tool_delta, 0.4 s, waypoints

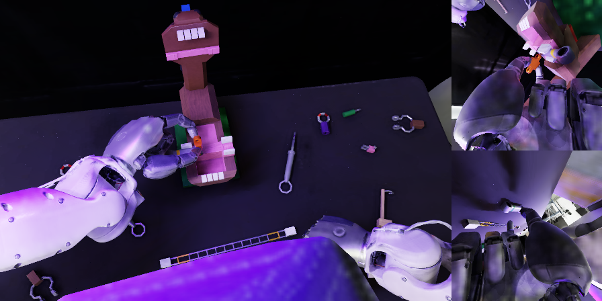R 131 758 97, -46 84 -29, 53 0 -85, 32, tips -49 -71 195, -47 -115 200, -27 -77 97, -7 -80 92, 12 -87 82. L -56 616 302, 76 62 21, -25 -3 97, 18, tips -45 78 187, -44 111 193, -27 81 96, -7 82 90, 12 88 79. Camera 798, 0 91 42, 100 0 0

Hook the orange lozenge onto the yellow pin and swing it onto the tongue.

R500500500500500500501t500499500i500501500 L501500502500500500484t500500500i500500500m500500500
